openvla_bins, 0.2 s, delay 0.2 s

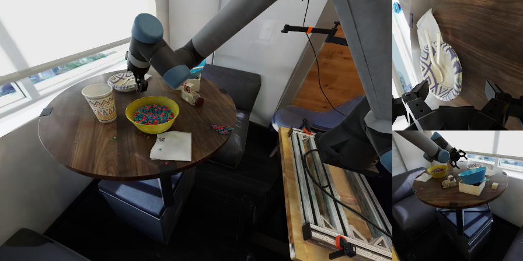R -257 -212 654, -47 18 86, 41 91 3, 85. Camera 377, 8 -75 -66

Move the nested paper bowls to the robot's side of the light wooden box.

122 133 134 128 128 128 135
